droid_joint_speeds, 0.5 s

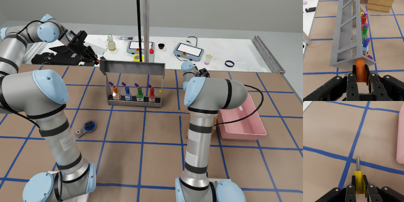R joints 87 -46 83 -142 -123 66, 756 -437 46, 16 -55 -82, -96 -28 0, 18. L joints -71 -115 -66 -104 53 115, 680 295 329, -1 -64 -77, -100 2 -1, 19. Camera -110 -63 949, 63 1 -78, 4 -100 1

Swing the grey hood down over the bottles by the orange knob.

[0.00, 0.00, 0.00, 0.00, 0.00, 0.00, 1.00, 0.02, 0.11, -0.19, 0.06, 0.01, 0.03, 1.00]
